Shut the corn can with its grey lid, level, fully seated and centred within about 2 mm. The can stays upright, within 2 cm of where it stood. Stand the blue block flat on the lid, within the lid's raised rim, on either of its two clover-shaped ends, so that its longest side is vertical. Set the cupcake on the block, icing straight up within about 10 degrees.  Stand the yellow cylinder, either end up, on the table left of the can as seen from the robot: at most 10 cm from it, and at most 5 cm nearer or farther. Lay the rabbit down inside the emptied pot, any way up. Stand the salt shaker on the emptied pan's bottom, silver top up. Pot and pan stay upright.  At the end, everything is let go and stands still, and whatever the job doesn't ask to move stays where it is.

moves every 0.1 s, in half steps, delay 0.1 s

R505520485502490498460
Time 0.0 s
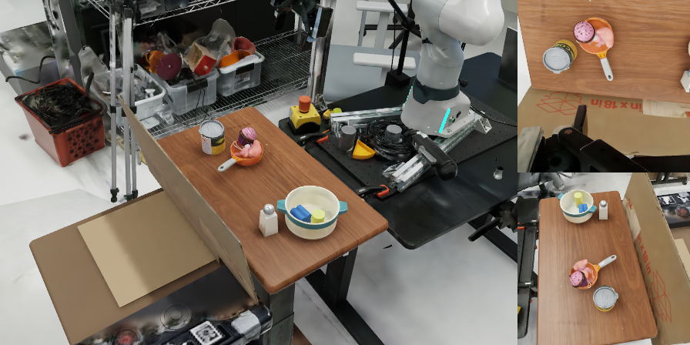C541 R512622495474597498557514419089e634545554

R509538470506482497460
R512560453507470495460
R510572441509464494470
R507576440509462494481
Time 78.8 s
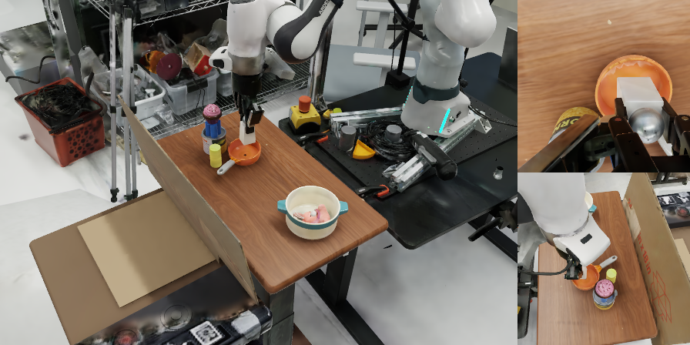C541 R490689511500600500540500408030e582554539

R501502496
hold
hold
hold
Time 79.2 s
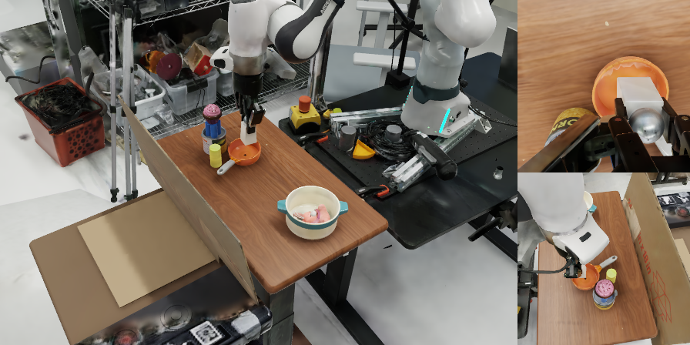C541 R490689511500600500540500409030e582554539

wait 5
R494520499
R490536500
R488548500
R486554501
R484550499
R484542499
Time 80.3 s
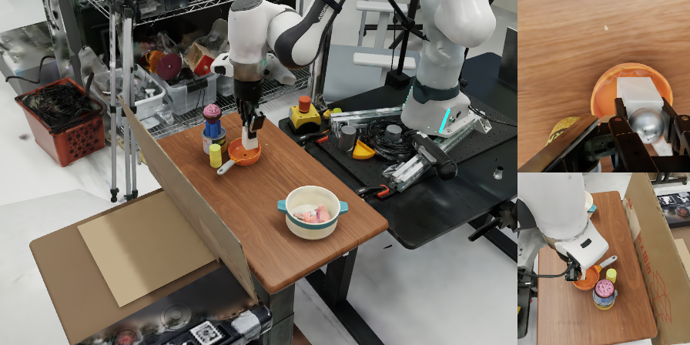C541 R491695511502600500540499408030e579556538

R482534499
R482530501
R480522502
R480516502
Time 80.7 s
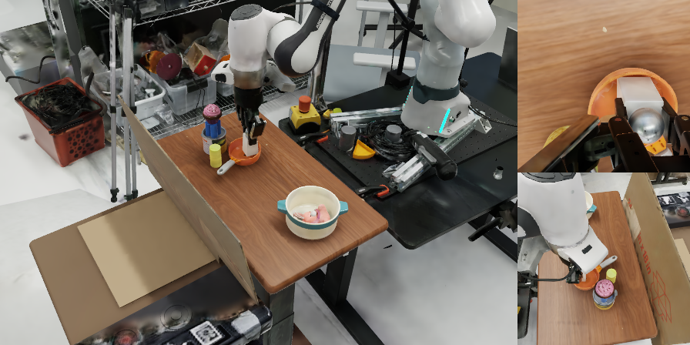C541 R491699510502600499540499408030e576558538

R480510502
R480508504
R480506504
R482506503
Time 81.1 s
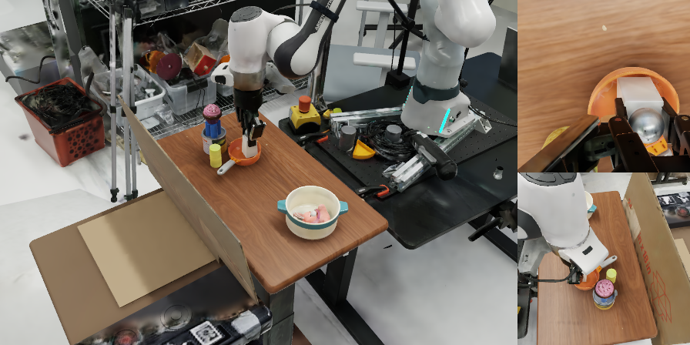C541 R490700510501600499540499408030e576558538

R489506504
R492504503
R498502502502500500525
R500500500502500500525
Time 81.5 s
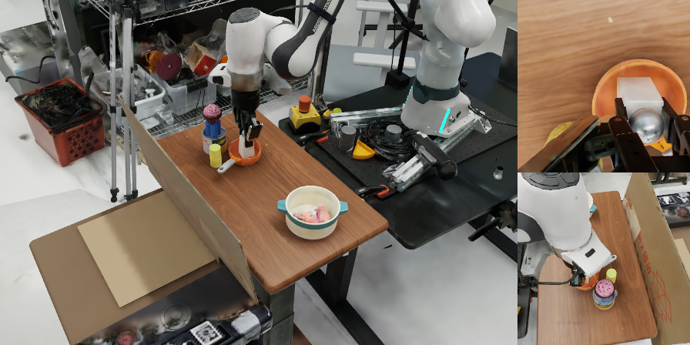C541 R488701511500600500541500409034e574559538

R502498498500500500525
R504498497500500500517
R504472499500500500507
R504448499
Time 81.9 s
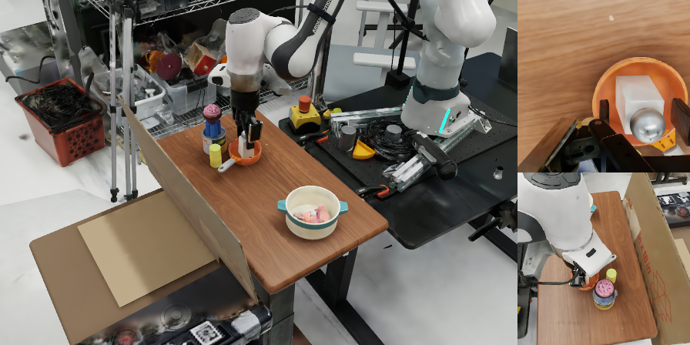C541 R488700510500600500541500409055e575559538

R504410501500500500534
R511380504502502498534
R515376503499500496532
R521384502499500496522
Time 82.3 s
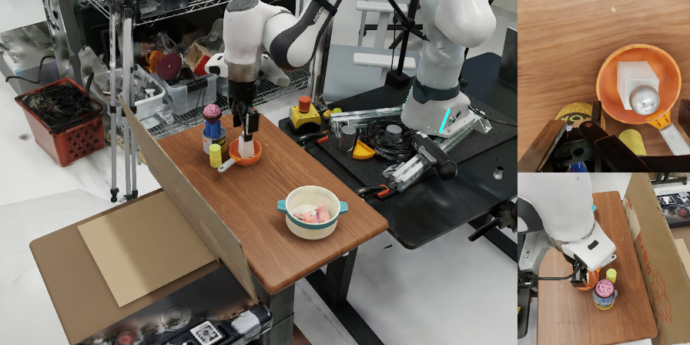C541 R486689511498600501541501409077e579556538

R522422500499500496512
R526458497497500494500
R526482495497500494500
R524494496497500492500
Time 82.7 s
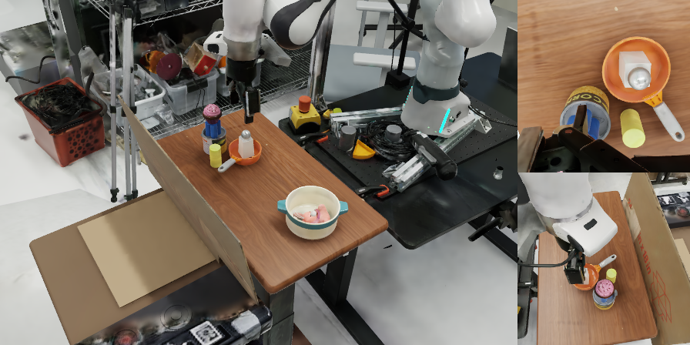C541 R486679511497600501541502409089e585552539

R524496496497500492500
R524496496497500494500
R519494494495500495500
R513494496
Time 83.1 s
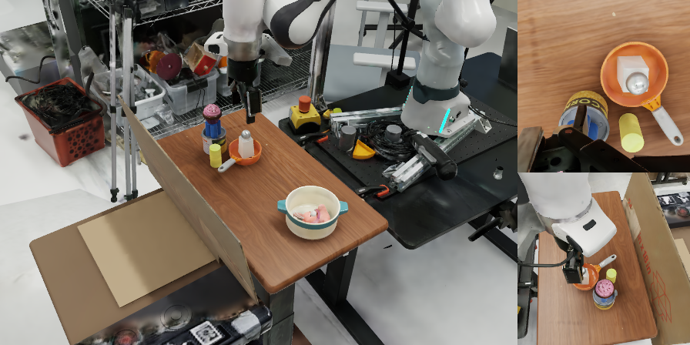C541 R487680511500600501540501408089e586552539

R512494498
R508494501
R504498501
hold
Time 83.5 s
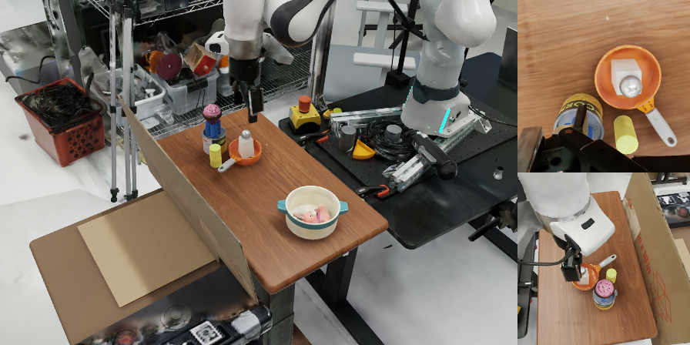C541 R489679510501600500540499408089e586552540

hold
hold
hold
hold
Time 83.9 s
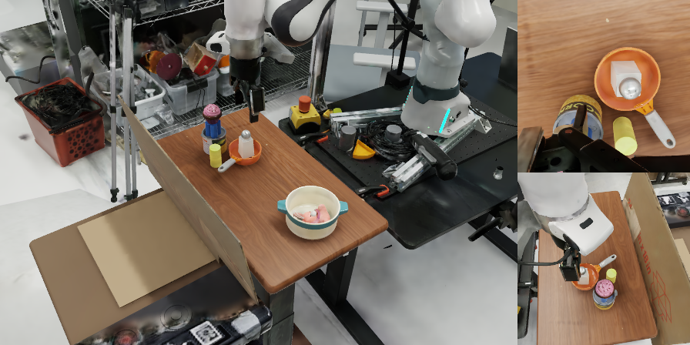C541 R489679511501600499541499409089e587552540

hold
hold
hold
hold
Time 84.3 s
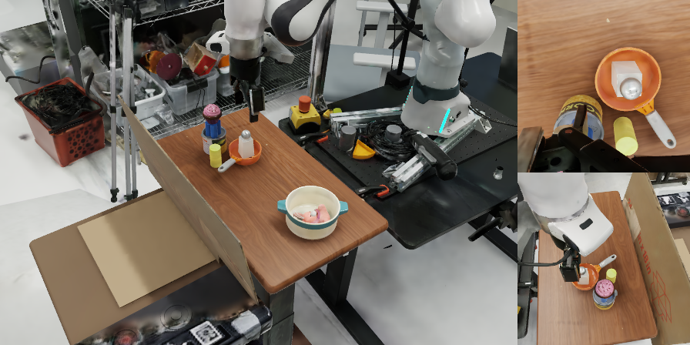C541 R489679511501600499541499409089e587552540

hold
hold
hold
hold
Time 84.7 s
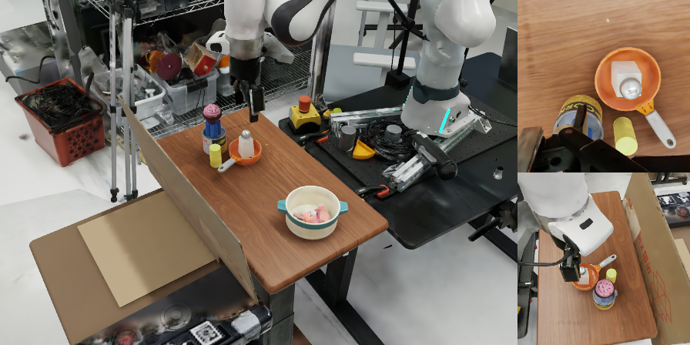C541 R489679511501600499541499409089e587552540

hold
hold
hold
hold
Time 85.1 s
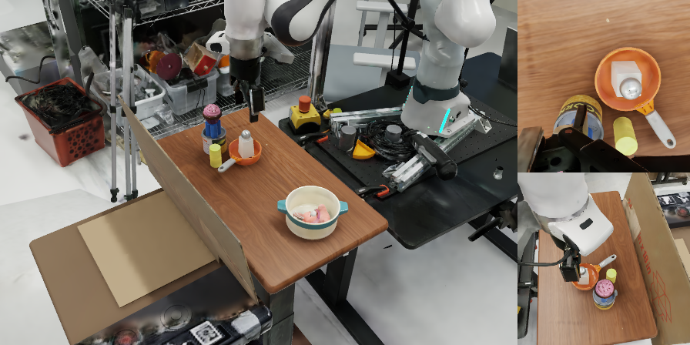C541 R489679511501600499541499409089e587552540

done
